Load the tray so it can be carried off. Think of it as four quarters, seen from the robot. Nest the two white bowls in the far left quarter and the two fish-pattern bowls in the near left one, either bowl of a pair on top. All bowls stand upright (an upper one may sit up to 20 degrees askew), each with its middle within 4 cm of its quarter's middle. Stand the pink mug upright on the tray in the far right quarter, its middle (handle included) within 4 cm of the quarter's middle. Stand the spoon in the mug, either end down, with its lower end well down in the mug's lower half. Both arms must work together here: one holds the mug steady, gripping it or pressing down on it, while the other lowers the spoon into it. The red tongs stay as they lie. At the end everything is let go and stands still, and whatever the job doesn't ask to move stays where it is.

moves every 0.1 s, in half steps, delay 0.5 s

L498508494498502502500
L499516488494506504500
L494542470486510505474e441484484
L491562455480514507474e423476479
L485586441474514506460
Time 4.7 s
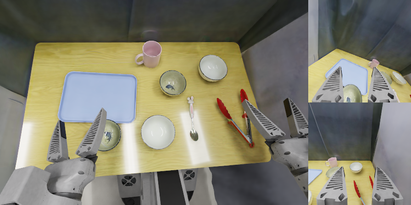C572 R590601286495535594600500505120e577561122 L460605274493540592593469520119e483558114

L482598433474510500460
L485592453480508499466e450488497
L489584475486506501488e444504505
L496556496492504502500
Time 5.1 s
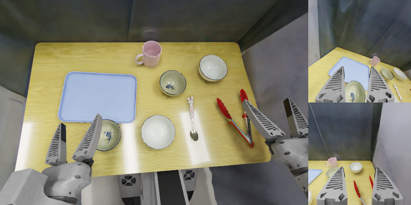C572 R590601286495535594600500505120e577561122 L457612269496547588595474518090e478556112

L500532508
L502516506
L500506502
hold
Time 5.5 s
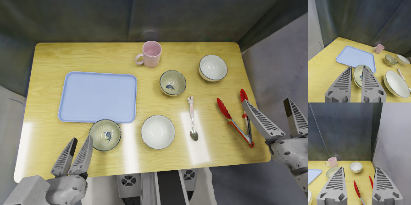C572 R590601286495535594600500505120e577561122 L454630259501559580596477516037e469554111

hold
hold
R503506510498498502500 L500510504
R507510522498498506500 L500518508
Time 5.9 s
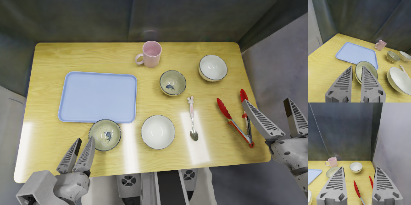C572 R590601286495535594600500505120e577562123 L454634260501560580596477516037e465557113

R509522553495496512493 L499532516
R514538575493496516493 L501544524
R512544599493496516470e532632632 L501542524
R507550611493496516473e535616644 L499534522
R509552617491498514462 L497522516502500502489
R507552617491500514475 L497512512502500500489
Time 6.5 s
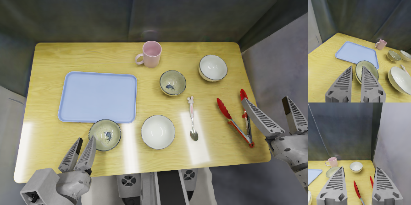C572 R591604290492538592600504507115e579571130 L454638261501561580596477516037e465560114

R507550617485500511473 L500504506500500500469
R507552615479498511485 L500500504500500500475
R504544598484498507494 L500500500500500500492
R503540580488498505500 L502500500500500500492
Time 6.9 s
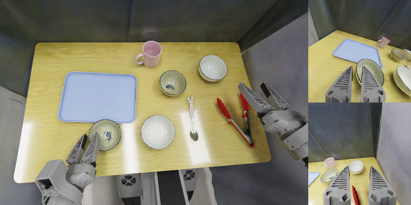C572 R593617309485544589598516508066e583592156 L455646265501560580596477516031e463565118

R497532548492498504500 L500486500500500500492
R496522528 L500472500
R495512512 L485444511
R500502506e516500501 L475424521500496498492
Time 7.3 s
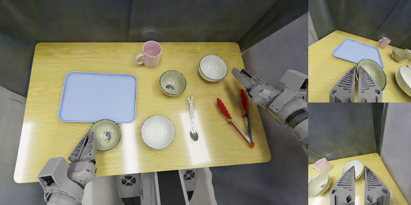C572 R594629330481553582597525506038e587602183 L454646266501560580596478516010e463566118

R500498504e518500499 L445434547502492500492
L420454565504490500492
R500504498 L405476581504490500492
L405490584502490498492
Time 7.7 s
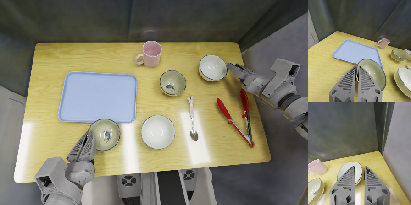C572 R594635336480556580596527506038e588603194 L453641266501561579596478516010e463568120

L420512573502492498492
L438530560502492500492
L466534534
Re516500497 L485524517e484498507
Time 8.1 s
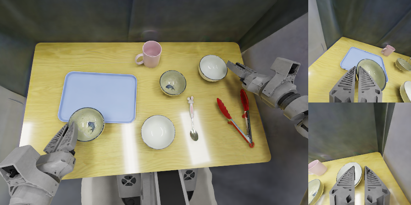C572 R594634337480556580596526506038e590603194 L437632276495560580595478523010e460577128

Re516500497 L496512506e486494497
R506502498 L498504502
hold
hold
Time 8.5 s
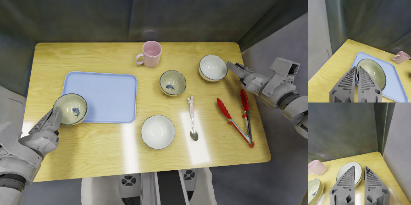C572 R594635337480556580596526506038e590603194 L424638287491561579593478528010e454586141

L502498502
L502498502
hold
hold
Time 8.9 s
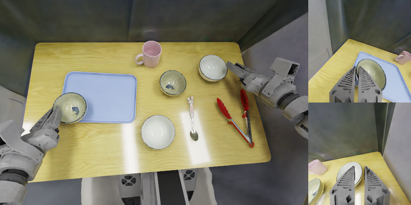C572 R594635336480556580596526506038e592602193 L423640288490561579594478528010e452586141

hold
hold
R498508504 L502508500
R498518506 L502516502
R495536514 L500526500
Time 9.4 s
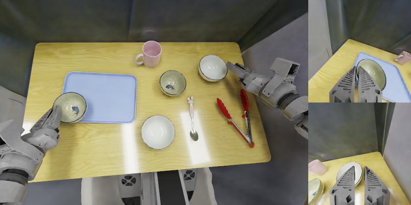C572 R594635336480556580596526506038e592602193 L423639288490560579593478528010e452586141

R495550520 L498528500
R495546520 L498522498500500500518
R497536520 L496514500500500500518
R497520516500500500489 L496508500500500500514
R495510512500500500489 L496504498
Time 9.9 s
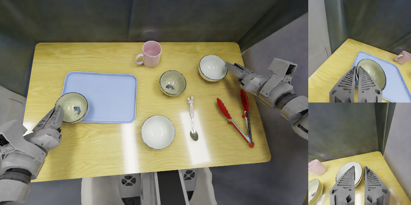C572 R593639338480556580596526506038e592602193 L424642289491560580593477528010e452586141

R497500510500498500469 L496502498
R498496506500498500475 L496502498
R498496504502500498493 L496502498
R498496504502500498493 L496502498
